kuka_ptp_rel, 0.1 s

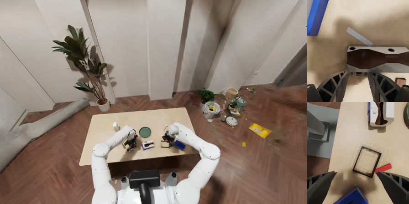R joints 0 -38 -15 -88 17 18 67, 447 -208 125, -1 18 -98, 97 24 4, 70. L joints 7 -66 25 -61 1 -16 -60, 506 149 24, 1 0 -100, -59 81 -1, 30. Camera -78 -30 1257, 68 -5 -73, -7 -100 0

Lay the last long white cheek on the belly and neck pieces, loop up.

R: GRIP(70.4)
L: PTP_REL {A1 0.39, A2 -0.23, A3 0.11, A4 0.41, A5 0.15, A6 -0.03, A7 0.30}
L: GRIP(30.1)
